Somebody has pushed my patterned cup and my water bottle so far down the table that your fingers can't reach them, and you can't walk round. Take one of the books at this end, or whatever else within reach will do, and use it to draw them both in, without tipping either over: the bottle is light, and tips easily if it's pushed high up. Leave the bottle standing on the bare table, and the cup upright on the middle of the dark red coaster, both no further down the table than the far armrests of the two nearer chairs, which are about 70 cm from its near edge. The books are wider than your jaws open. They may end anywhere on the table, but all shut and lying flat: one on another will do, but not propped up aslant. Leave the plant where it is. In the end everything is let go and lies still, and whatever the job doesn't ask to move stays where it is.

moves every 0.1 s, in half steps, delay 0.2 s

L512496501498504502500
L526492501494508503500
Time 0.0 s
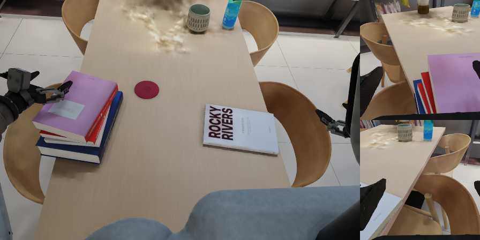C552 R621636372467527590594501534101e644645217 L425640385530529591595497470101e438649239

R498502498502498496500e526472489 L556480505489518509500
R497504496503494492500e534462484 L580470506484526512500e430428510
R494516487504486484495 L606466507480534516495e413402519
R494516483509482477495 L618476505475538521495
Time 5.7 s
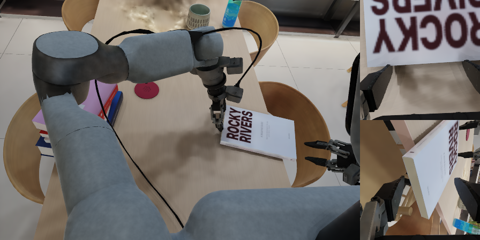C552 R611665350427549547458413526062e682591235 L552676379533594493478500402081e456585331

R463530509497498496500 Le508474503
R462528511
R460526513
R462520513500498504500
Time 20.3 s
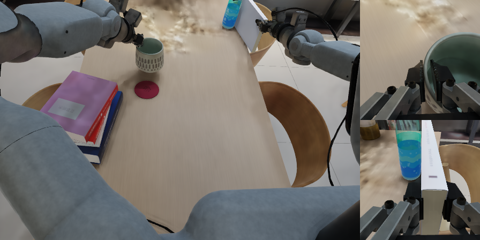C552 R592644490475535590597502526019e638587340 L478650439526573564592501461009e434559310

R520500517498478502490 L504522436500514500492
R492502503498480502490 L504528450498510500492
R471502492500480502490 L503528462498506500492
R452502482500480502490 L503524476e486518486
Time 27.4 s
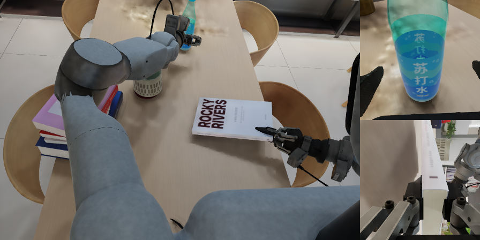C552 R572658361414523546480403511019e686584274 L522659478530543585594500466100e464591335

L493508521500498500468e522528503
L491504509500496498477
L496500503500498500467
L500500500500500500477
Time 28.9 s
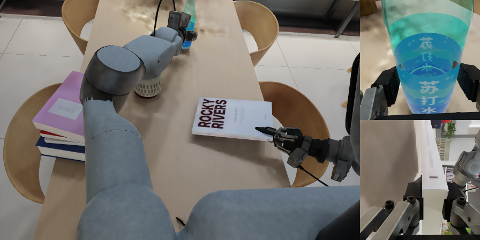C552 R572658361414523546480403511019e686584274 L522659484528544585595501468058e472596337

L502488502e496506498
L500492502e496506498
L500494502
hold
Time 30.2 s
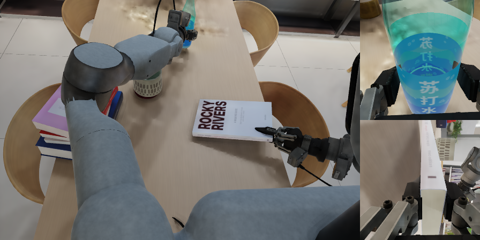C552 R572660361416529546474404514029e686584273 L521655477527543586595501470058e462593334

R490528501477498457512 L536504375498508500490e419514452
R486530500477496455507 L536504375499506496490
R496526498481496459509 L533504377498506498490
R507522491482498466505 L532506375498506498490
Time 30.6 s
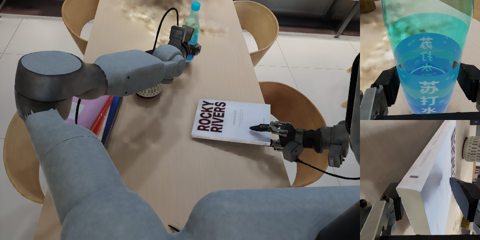C552 R571666362428557540451418528053e685583276 L524655455528543586595502468058e446593325

R526516483487500476500 L528506389e455516458
R537508478492498485500 L524508400e462524463
R552500474495502491500 L521516430498504500490
R556490475497504496500 L516520456
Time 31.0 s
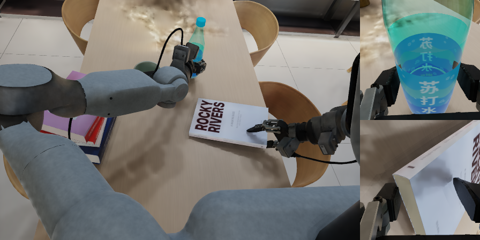C552 R573669360440573533435432535060e684579283 L528656433530542585594501467058e437594318

R561470475496508503514 L506522481
R569456480495514507514 L501526492
R572444485497518512522 L500520498
R572438485497518512515 L500514500
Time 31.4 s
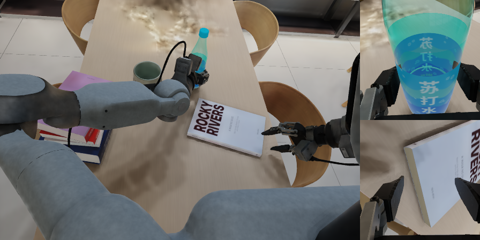C552 R584664356441574533437433539067e686587267 L530659426531543585594500465058e434596315

R572438487497516512522 L500508500500500500514
R568442486497516512515 L502506500
R556460491497512508512 L502504500500502500529
R539476493498508504505 L500504498500502500521
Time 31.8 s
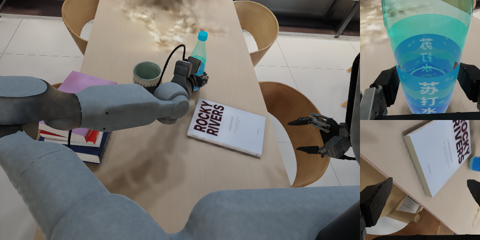C552 R597651353438568538450428548092e684600246 L530661426531543585594500465063e434597315

R521494493 L494498487500500500526
R511506493 L489494476500500500517
R505512493 L488482454500500500511
R505512493 L481472439
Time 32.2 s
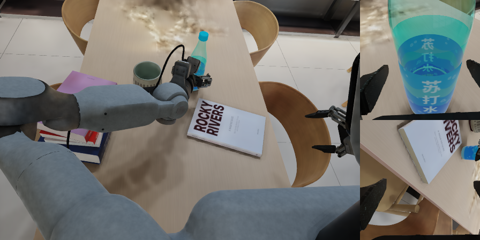C552 R603646353437566542455426550100e681605239 L530661425532542585594500465094e433597313

R505512493 L483462427e454494446
R505512491 L481456425e453494440
R503508492 L484450432
R502504496 L487448440
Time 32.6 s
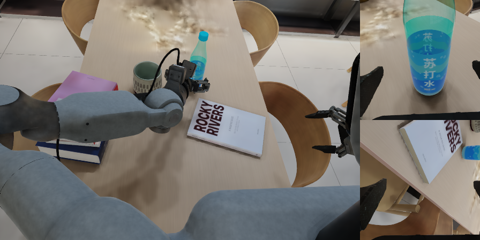C552 R603646352438566541455426550100e681605239 L525655413531542585594501466100e426595306

L493458459
L497470471
L500486486
L501494494
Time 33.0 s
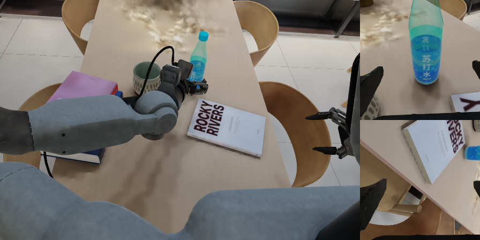C552 R604647352438567541455427551100e681605239 L522646404531542585594500466100e420592297

hold
hold
hold
hold
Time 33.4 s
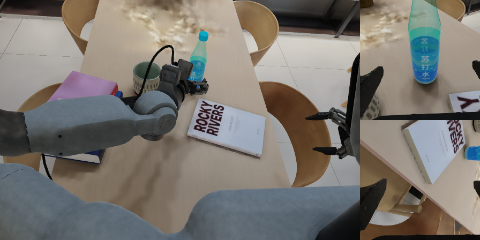C552 R604647352438567541454427551100e681605239 L522645403531542585594500465100e419591296

hold
hold
hold
hold
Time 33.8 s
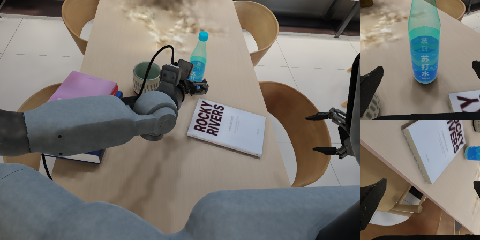C552 R604647352438567541454427551100e681605239 L522645402531542585594500465100e419591296

hold
hold
hold
hold
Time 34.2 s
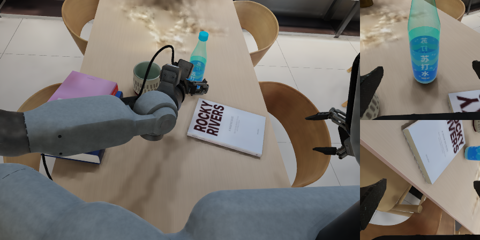C552 R604647352438567541454427551100e681605239 L522645402531542585594500465100e419591296

hold
hold
hold
hold
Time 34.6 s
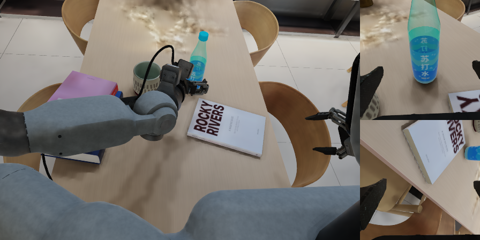C552 R604647352438567541454427551100e681605239 L522645402532542585594500465100e419591296

done
